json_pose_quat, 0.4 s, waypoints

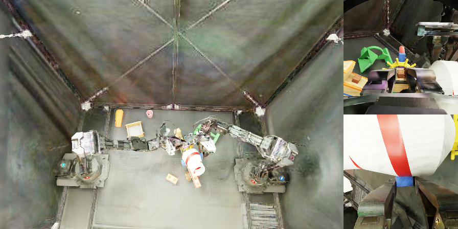R 59 -159 192, -56 8 -82, 80 31 -51, 22. L 140 -64 161, 23 -95 -22, -78 -32 55, 12. Camera -219 11 1244, 44 0 -90, 3 -100 2
{"right": {"position": [0.059, -0.159, 0.192], "rotation": [0.263, -0.568, -0.767, 0.140], "gripper": 0.022}, "left": {"position": [0.140, -0.064, 0.161], "rotation": [0.513, 0.728, -0.281, 0.357], "gripper": 0.012}}

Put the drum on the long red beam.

{"right": {"position": [0.064, -0.156, 0.190], "rotation": [0.263, -0.568, -0.767, 0.141], "gripper": 0.000}, "left": {"position": [0.139, -0.065, 0.163], "rotation": [0.513, 0.727, -0.283, 0.357], "gripper": 0.000}}
